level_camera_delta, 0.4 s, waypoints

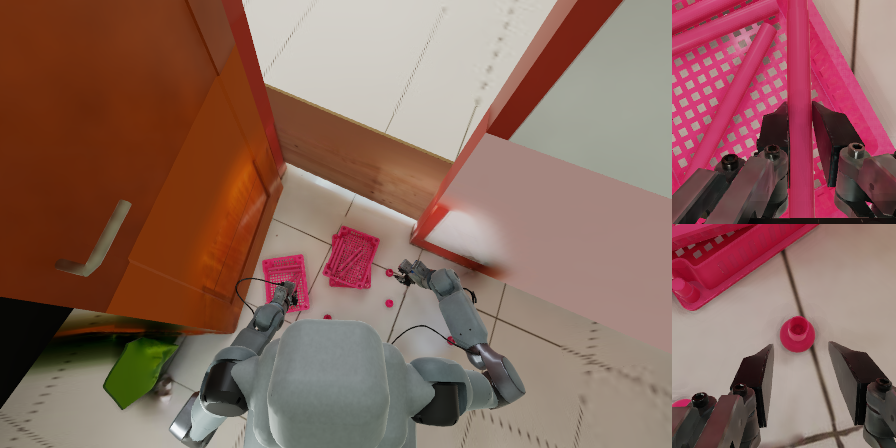R 267 1412 313, -39 87 31, 61 -1 79, 37. L -180 1423 237, 17 87 47, 95 -2 -31, 15. Camera 1491, 0 93 36, 100 0 0

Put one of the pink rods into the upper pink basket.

R500500500 L546474522502503488485
